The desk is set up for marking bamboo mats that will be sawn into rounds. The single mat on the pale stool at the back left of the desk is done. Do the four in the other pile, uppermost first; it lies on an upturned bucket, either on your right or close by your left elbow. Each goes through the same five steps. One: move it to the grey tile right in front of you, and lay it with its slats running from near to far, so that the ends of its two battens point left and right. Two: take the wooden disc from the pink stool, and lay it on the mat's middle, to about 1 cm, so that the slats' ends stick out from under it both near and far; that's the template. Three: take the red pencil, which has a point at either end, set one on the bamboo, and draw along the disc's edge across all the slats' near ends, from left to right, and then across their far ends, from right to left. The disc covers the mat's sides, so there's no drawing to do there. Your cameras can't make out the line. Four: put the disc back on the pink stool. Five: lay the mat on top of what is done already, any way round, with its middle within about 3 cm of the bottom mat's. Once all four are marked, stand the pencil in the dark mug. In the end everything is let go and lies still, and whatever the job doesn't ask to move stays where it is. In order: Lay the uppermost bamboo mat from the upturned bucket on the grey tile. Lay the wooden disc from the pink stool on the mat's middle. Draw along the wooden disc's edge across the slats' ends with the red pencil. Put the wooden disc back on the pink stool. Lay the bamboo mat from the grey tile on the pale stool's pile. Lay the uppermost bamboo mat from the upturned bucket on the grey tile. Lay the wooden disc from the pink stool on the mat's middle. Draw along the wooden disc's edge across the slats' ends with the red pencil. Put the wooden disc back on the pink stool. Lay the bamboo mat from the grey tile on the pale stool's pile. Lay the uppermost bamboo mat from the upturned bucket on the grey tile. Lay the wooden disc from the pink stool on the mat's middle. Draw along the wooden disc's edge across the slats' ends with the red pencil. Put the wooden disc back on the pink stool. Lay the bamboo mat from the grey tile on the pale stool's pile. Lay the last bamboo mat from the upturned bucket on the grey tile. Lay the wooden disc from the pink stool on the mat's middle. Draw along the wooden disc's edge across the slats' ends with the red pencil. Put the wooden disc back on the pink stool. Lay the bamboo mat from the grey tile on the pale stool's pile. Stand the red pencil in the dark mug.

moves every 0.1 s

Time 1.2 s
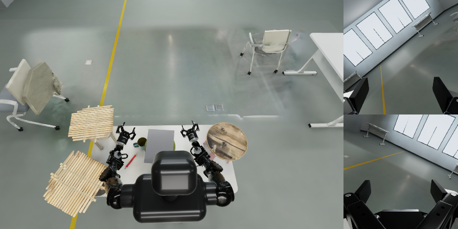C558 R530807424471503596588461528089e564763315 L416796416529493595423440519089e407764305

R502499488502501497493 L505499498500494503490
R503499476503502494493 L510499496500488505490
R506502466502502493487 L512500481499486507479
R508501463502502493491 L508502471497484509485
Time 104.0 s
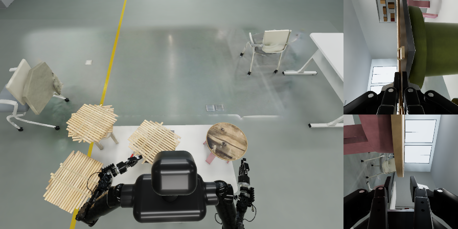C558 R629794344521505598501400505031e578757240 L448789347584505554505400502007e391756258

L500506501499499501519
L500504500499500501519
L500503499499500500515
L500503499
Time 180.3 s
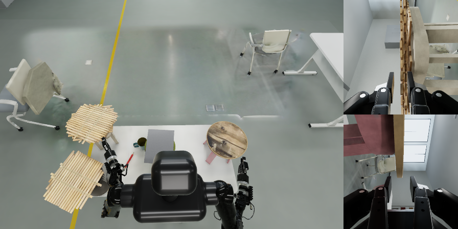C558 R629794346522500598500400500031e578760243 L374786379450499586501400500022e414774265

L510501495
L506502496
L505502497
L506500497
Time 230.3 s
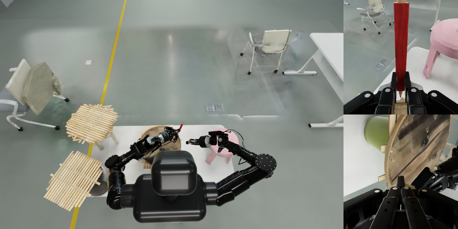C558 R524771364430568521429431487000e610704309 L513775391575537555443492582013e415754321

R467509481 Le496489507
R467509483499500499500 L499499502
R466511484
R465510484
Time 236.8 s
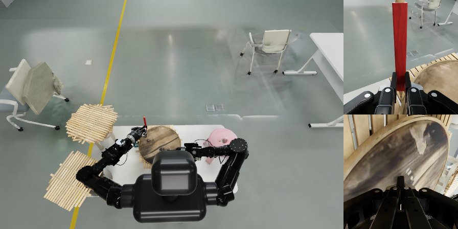C558 R490787353431569521428432488000e589714332 L450779399546541578411516544013e384741301

R503506498 L478501484499496499490
R503506498 L480501483499496498490
R503506498 L481502482499496498490
R502494499 L483501481499496499490
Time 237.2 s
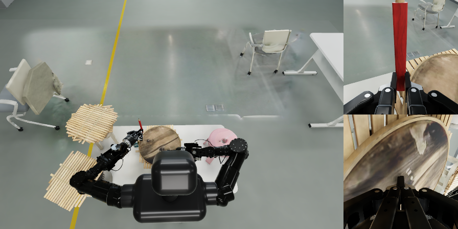C558 R490787353432570521427432488000e589713332 L443779392544541580410519539013e380738293

R501482500 L483501480499496499490
R508479504e506480495 L486495485
R516486508e511482491 L488490490499498499490
R519491509 L492486495
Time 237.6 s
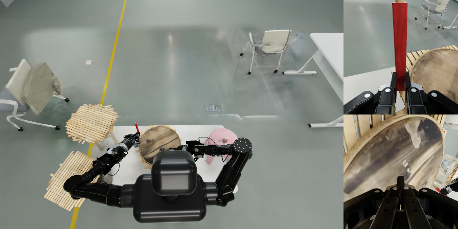C558 R494781354432571520427433489000e592708330 L439778386542542580409522536013e377733287

R513493507 L494487498
R511495505 L496487499
R510497503 L497486500
R509498503 L498487500
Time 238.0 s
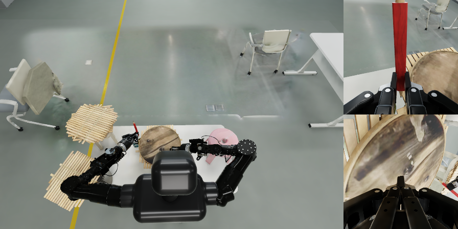C558 R498780356432571520427433489000e595706327 L437775385542542580409522536013e376730286

R507498503 L498488501
R507497503 L498488501
R508498503 L498488501
R508498503 L498488501
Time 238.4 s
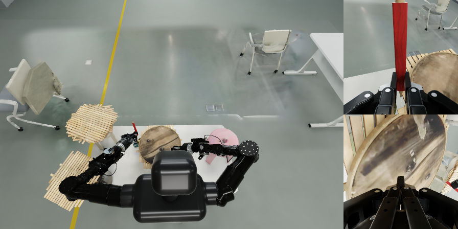C558 R501779356432571520427433489000e597705326 L436772385542542580409522535013e375727285

R505499503 L499491501
R502499502 L501493502
L502494502
L501494502
L501494502
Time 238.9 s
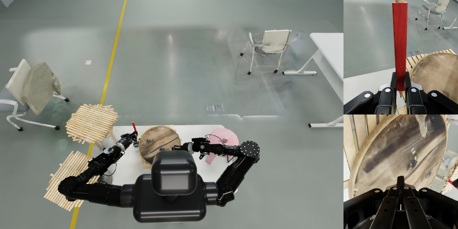C558 R502779357432570521427433489000e598705325 L436772384542543580409522536013e375727285

L501494502
L501495502
L500497501
hold
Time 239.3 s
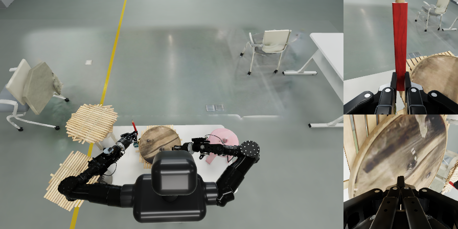C558 R502779357432571521427433489000e598704325 L436770385542541581409521536013e375727285

hold
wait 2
R501500501501501501514 L497503498503503504490
R501500502501502502506 L494507496505507508490
R501500501501503503500 L490513494505510512490
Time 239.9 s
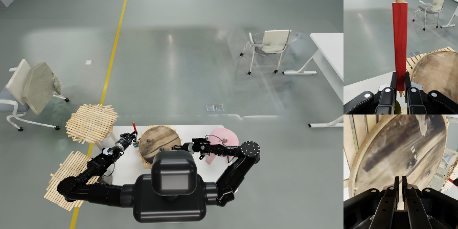C558 R502778358431569523428432489005e598705324 L435771384545540580411512544013e374725284

R502500501501503503500 L488513494506511514490
R502501501501502504500 L488513493507511514490
R502501502502502504500 L488513492507511513490
R502501502502503503505 L488514492506512513490
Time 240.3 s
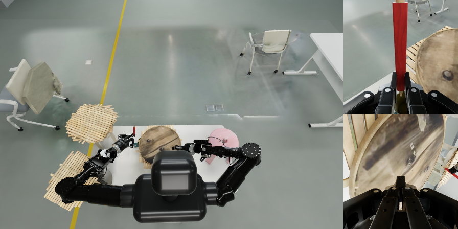C558 R502778358429565527431429490003e600706323 L431775381550541576420490558013e374722282

R502500501501503503505 L488514492506512514490
R502500501501502504505 L488513493507512514490
R502501501501502504500 L488513492506512513490
R502501502501503503500 L487514492506512513490
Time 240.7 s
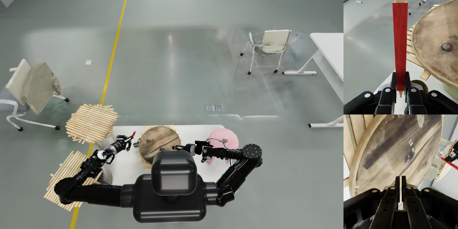C558 R503778359427561530434426490005e602708322 L428779378555544571436469570013e374721281

R502500501502503503500 L488514492506512513490
R502500501502502503500 L488514492506512513490
R502501501501502503500 L488514492506512513490
R502500502501503504506 L488513493505513513490
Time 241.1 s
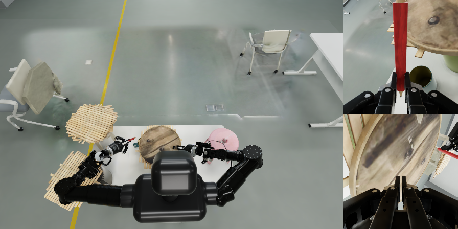C558 R503778360425557534437423491006e603709321 L423785375559549564457452576013e374720281

R503501501501503504506 L489513493505513513490
R503501500501502503505 L490512494506513513490
R502500501502502503500 L491513493505514512490
R502500501502503503500 L491512494505514512490
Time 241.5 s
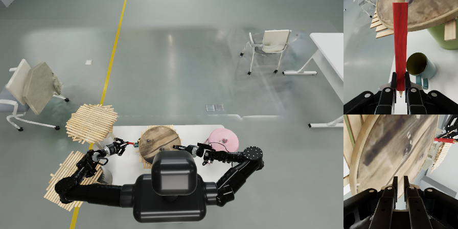C558 R504778361424553538440420491012e604711319 L420789372561555556483440578013e374721283

R502501500501503503500 L491512495505514512490
R502500500501502503500 L492513495504514512490
R502500501502502504500 L493513496504514512490
R503500501502503504505 L494513497504514512490
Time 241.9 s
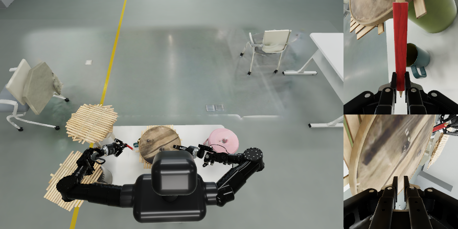C558 R505777361423549541443418490012e605712318 L417794370562562548507435575013e374722284

R503501501501503503505 L494514497504514512490
R502500501501502503505 L495515497503515512490
R502500501502502503500 L496515498503515512490
R503501501502503503500 L497516499504514513490
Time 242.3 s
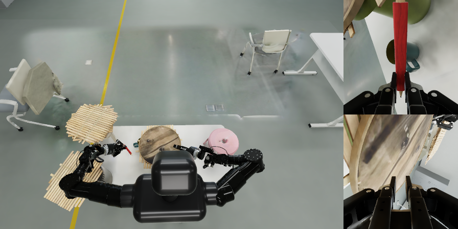C558 R506777362422544545447416490018e605714317 L415801368558573537538436566013e375725288

R503500501501503503500 L497517498503514513490
R503500500501503503500 L499518498503514512490
R503500500502503503500 L499519499503514512490
R503500499501502503505 L501520498503515512490e504504512
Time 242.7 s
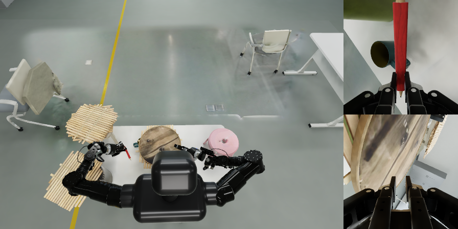C558 R507777362422540549450414491018e606716316 L413809366550582529562443553013e377728291

R502500500501502503505 L502520499504515511490e505504513
R503500501502503503505 L502518502505515511490
R503500500502503504500 L502520501504515512490
R502500499501502504500 L504522500504515511490
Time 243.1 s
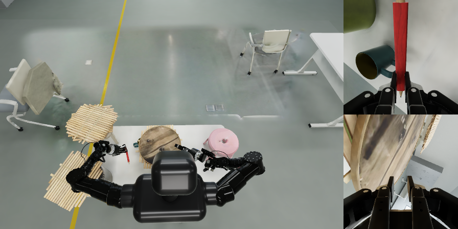C558 R508776363422535553454412490024e607718315 L414817366541588524581453534013e378731296

R502501500501502503500 L505522501504515510490
R503500501501503503500 L504522500504515511490
R502500500501503503500e503511493 L504522501505515511490
R502499499502502503505e503511492 L505522501505516510490
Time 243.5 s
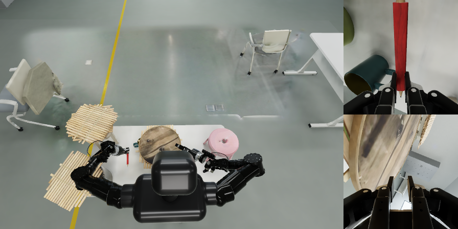C558 R509776363423530556457410490024e607721314 L414827365531593521593466512013e381735299

R504502499501503503505 L505523501504516510490
R505500501501503503505 L503522502504515510490
R503499501501503503500 L504522501504516510490
R503499501502503504500 L503523501504516510490
